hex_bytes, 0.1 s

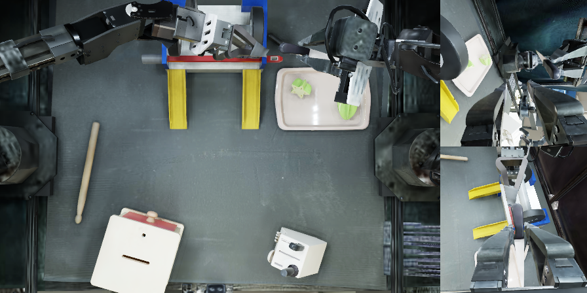R 146 581 175, -73 63 25, 19 -17 97, 13. L 75 635 187, 95 30 -11, 28 -94 -20, 28. Camera 854, 1 100 3, 100 -1 0

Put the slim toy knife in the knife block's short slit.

7CE7F4833800800800FFF8008008008008008008A7
